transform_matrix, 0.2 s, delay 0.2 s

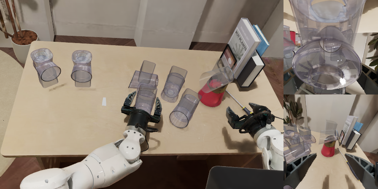R 521 -264 168, 92 12 -37, 20 -96 18, 85. L 580 73 100, 98 -21 7, 21 98 1, 81. Camera -27 188 851, 63 -10 -77, 2 -99 14
right matrix: 0.333 0.205 0.920 0.521 0.246 -0.961 0.125 -0.264 0.910 0.185 -0.371 0.168; gripper: 0.085
left matrix: 0.072 0.208 0.976 0.580 -0.009 0.978 -0.207 0.073 -0.997 0.006 0.072 0.100; gripper: 0.081

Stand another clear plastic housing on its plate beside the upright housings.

left matrix: 0.080 0.208 0.975 0.571 -0.014 0.978 -0.207 0.075 -0.997 0.003 0.081 0.108; gripper: 0.083
